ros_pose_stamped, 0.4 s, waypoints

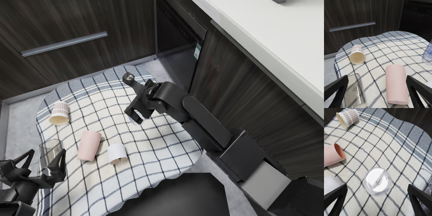R 493 113 179, 35 60 -72, 87 -49 2, 98. L 321 374 164, 95 3 -31, 2 -100 -2, 92. Base. Camera 218 26 615, 50 -1 -87, -1 -100 0
right_pose: {position: {x: 0.4931, y: 0.1132, z: 0.1789}, orientation: {x: -0.798, y: -0.471, z: -0.330, w: 0.183}}
right_gripper: {position: 0.0980}
left_pose: {position: {x: 0.3206, y: 0.3738, z: 0.1643}, orientation: {x: -0.808, y: -0.001, z: -0.589, w: 0.015}}
left_gripper: {position: 0.0923}
base: {forward: 0.0000, left: 0.0000, turn_left: 0.000}

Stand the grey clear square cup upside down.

right_pose: {position: {x: 0.4931, y: 0.1133, z: 0.1795}, orientation: {x: -0.798, y: -0.471, z: -0.330, w: 0.183}}
right_gripper: {position: 0.0996}
left_pose: {position: {x: 0.2883, y: 0.4243, z: 0.1192}, orientation: {x: -0.804, y: -0.145, z: -0.566, w: 0.111}}
left_gripper: {position: 0.0916}
